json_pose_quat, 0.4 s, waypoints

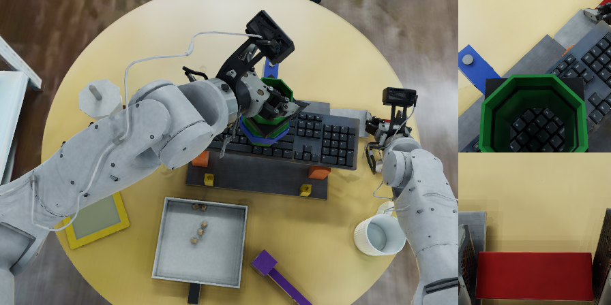R 677 -317 21, 80 4 -60, 5 -100 0, 71. L 554 -15 355, 66 -59 -48, -68 -74 -2, 119. Camera 221 22 918, 31 5 -95, 16 -99 0
{"right": {"position": [0.677, -0.317, 0.021], "rotation": [0.012, -0.895, -0.023, -0.446], "gripper": 0.071}, "left": {"position": [0.554, -0.015, 0.355], "rotation": [0.176, 0.798, -0.317, 0.481], "gripper": 0.119}}

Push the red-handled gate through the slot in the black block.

{"right": {"position": [0.676, -0.319, 0.020], "gripper": 0.053}}
